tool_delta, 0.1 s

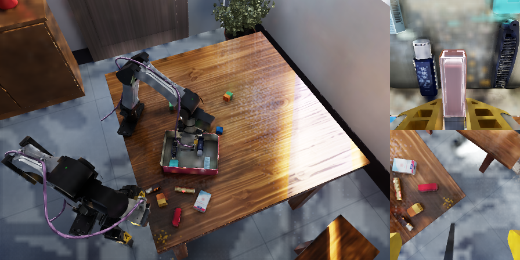R -178 774 202, 44 89 -11, -25 1 -97, 93. L -27 991 599, 0 100 2, -100 0 9, 16. Camera 1084, -1 84 54, 100 1 0

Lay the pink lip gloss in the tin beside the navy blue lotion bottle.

R500500500 L500501503499501500495
